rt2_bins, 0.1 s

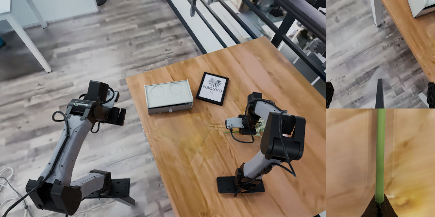R 250 -359 23, -2 0 -100, 100 -5 -2, 3. L 256 245 221, 39 -9 -91, -22 -98 1, 94. Camera -143 29 952, 51 0 -86, -2 -100 -2

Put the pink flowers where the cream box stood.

0 129 138 130 128 128 124 254 128 128 128 128 128 128 0
